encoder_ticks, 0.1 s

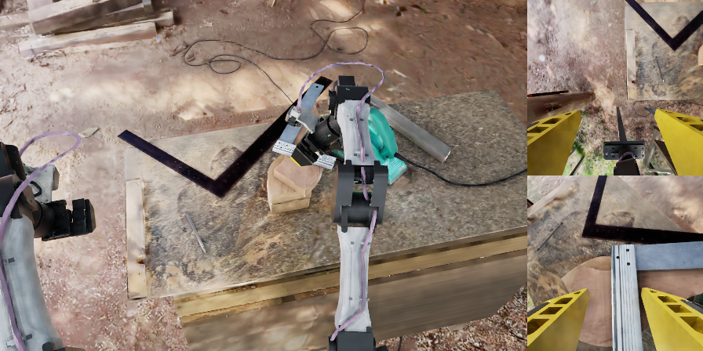R joints -14 141 141 -80 -36 -63, 517 -258 138, 28 53 -80, 81 -58 -10, 66. L joints 13 78 97 -83 7 10, 279 272 298, 45 -2 -89, 0 -100 3, 94. Camera -249 -9 1003, 62 -12 -77, -20 -98 0
1889,3654,3653,1143,1639,1329,66,2190,2936,3153,1102,2124,2165,94

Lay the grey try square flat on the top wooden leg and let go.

1892,3654,3671,1187,1658,1325,66,2190,2936,3153,1102,2124,2165,94
